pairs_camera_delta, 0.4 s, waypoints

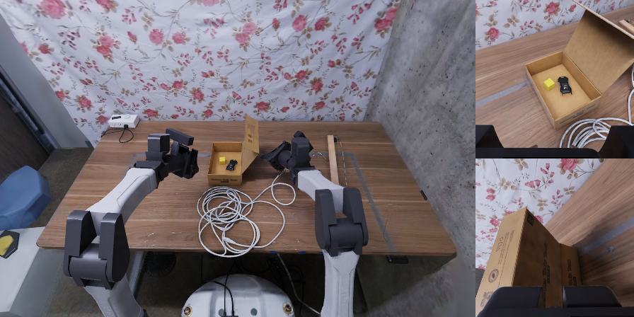R 100 -3 974, -43 -36 83, 59 58 56, 0. L -164 37 896, 44 -15 88, 86 35 -37, 39. Camera 837, -2 -70 -71

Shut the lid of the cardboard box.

R: position x=-3 y=-1 z=+0 rotation rx=-0.2 ry=-0.1 rz=+0.1 grip=+1
